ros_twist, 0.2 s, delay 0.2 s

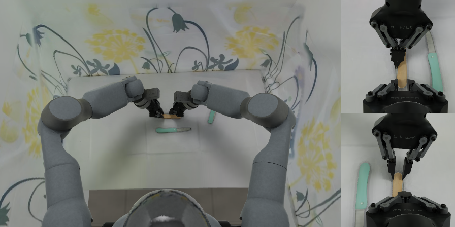R 573 -19 16, 11 44 -89, 99 0 13, 0. L 561 14 18, 2 -43 -90, -100 1 -2, 19. Camera 18 3 1237, 41 -2 -91, -1 -100 2

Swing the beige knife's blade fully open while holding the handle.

right_twist: {linear: {x: 0.013, y: 0.003, z: 0.014}, angular: {x: 0.01, y: -0.03, z: 0.01}}
right_gripper: {position: 0.000}
left_twist: {linear: {x: 0.000, y: 0.000, z: 0.000}, angular: {x: 0.00, y: 0.00, z: 0.00}}
left_gripper: {position: 0.000}
